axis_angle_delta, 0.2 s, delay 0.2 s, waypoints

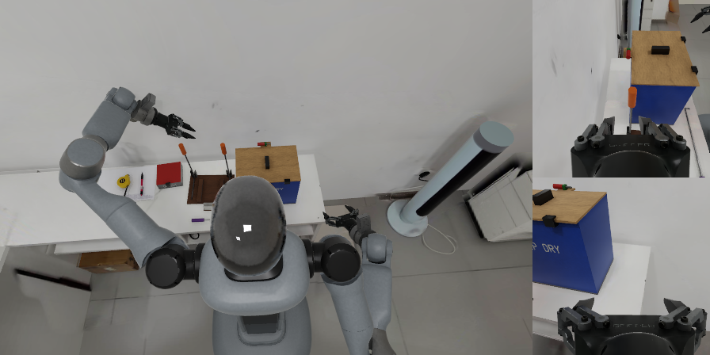R 291 -334 199, 76 24 -60, 27 -96 -5, 102. L 590 254 367, 6 -71 -70, -100 -8 0, 37. Camera -182 -24 1323, 49 -2 -87, -4 -100 0

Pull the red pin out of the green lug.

left position: 1.2 -4.9 -1.4; rotation: 0.71 0.69 -0.14 0.2; gripper: 3.6
